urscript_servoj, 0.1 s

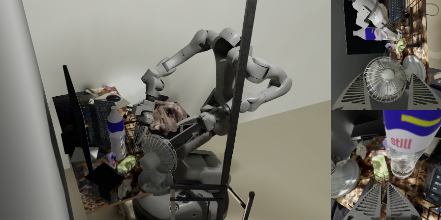R joints -40 -22 -51 -99 107 -56 -63, 566 84 97, 45 35 -82, 43 -89 -14, 12. L joints 152 -17 -15 -165 83 -22 -26, 369 258 229, 94 -1 -34, -34 5 -94, 119. Camera 881 1421 1241, -28 -78 -56, -94 34 0
servoj([-0.6931, -0.3925, -0.8958, -1.7203, 1.8650, -0.9773, -1.1052]) # right
rq_move(230) # right
servoj([2.6541, -0.2901, -0.2583, -2.8742, 1.4409, -0.3759, -0.4452]) # left
rq_move(3) # left

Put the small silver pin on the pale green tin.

servoj([-0.5045, -0.3738, -1.0914, -1.6263, 1.9478, -0.7892, -1.1070]) # right
rq_move(236) # right
